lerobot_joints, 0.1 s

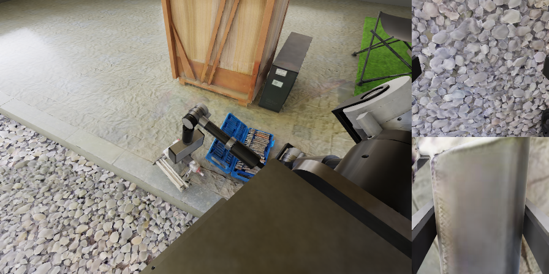R joints 119 -76 -105 -83 18 98 12, 567 -323 56, 19 0 -98, 1 -100 0, 44. L joints -112 -87 103 -111 -10 132 -17, 531 415 212, -1 0 -100, -1 -100 0, 82. Torso joints 0. Base. Head -42 50. Camera 126 -53 822, 48 -43 -77, -67 -74 0
{"right_j1.pos": 119.3, "right_j2.pos": -75.9, "right_j3.pos": -104.6, "right_j4.pos": -83.3, "right_j5.pos": 17.7, "right_j6.pos": 97.8, "right_j7.pos": 12.1, "right_grip.pos": 54, "left_j1.pos": -111.6, "left_j2.pos": -87.2, "left_j3.pos": 103.3, "left_j4.pos": -111.1, "left_j5.pos": -9.9, "left_j6.pos": 131.9, "left_j7.pos": -17.2, "left_grip.pos": 100, "t1.pos": 0.0, "forward.pos": 0.0, "left.pos": 0.0, "turn_left.pos": 0.0, "pan.pos": -41.8, "tilt.pos": 50.0}

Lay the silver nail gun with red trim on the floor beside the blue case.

{"right_j1.pos": 118.2, "right_j2.pos": -75.9, "right_j3.pos": -104.8, "right_j4.pos": -83.4, "right_j5.pos": 17.5, "right_j6.pos": 96.6, "right_j7.pos": 12.4, "right_grip.pos": 0, "left_j1.pos": -111.6, "left_j2.pos": -87.2, "left_j3.pos": 103.3, "left_j4.pos": -111.1, "left_j5.pos": -9.9, "left_j6.pos": 131.9, "left_j7.pos": -17.2, "left_grip.pos": 100, "t1.pos": 0.0, "forward.pos": -0.1, "left.pos": 0.0, "turn_left.pos": 0.0, "pan.pos": -41.6, "tilt.pos": 50.0}
